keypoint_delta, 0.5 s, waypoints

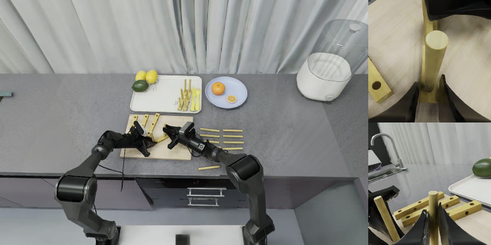R -101 855 540, -85 -1 53, 51 23 83, 8. L -169 906 500, 61 71 37, 52 0 -85, 17. Camera 942, -2 83 56, 100 3 0

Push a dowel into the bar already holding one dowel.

R494501492505508510498498497 L500501500488502514507502484
